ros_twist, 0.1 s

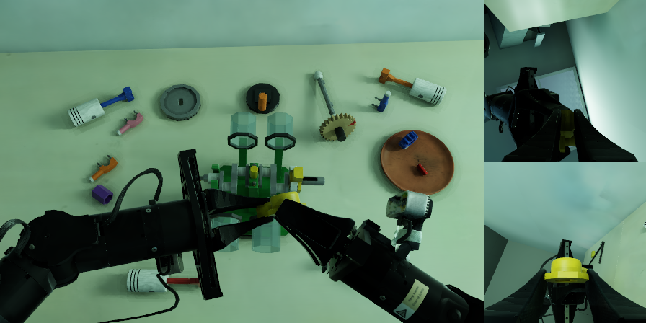R 185 -39 380, 56 82 12, 25 -4 -97, 42. L 195 -3 360, 23 -95 -20, 95 18 25, 15. Camera 18 12 855, 44 0 -90, -2 -100 -1

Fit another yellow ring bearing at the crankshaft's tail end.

right_twist: {linear: {x: 0.000, y: 0.000, z: 0.000}, angular: {x: 0.00, y: 0.00, z: 0.00}}
right_gripper: {position: 0.055}
left_twist: {linear: {x: 0.001, y: 0.000, z: 0.003}, angular: {x: 0.00, y: 0.00, z: 0.00}}
left_gripper: {position: 0.000}
